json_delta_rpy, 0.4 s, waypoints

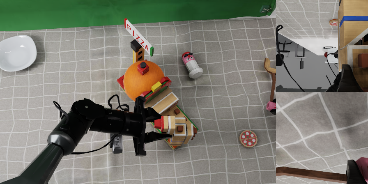R 382 -386 44, 20 46 -87, -92 38 0, 26. L 311 -42 145, -6 -88 -48, 100 -7 1, 31. Camera 94 41 929, 38 -3 -92, -7 -100 0

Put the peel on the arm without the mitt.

{"right": {"position": {"x": -37.8, "y": 151.6, "z": 22.3}, "rotation": {"roll": -2.5, "pitch": -6.7, "yaw": 12.9}, "grip": 0.12}, "left": {"position": {"x": 0.3, "y": 0.0, "z": 0.0}, "rotation": {"roll": 0.0, "pitch": 0.0, "yaw": -0.1}, "grip": 0.18}}
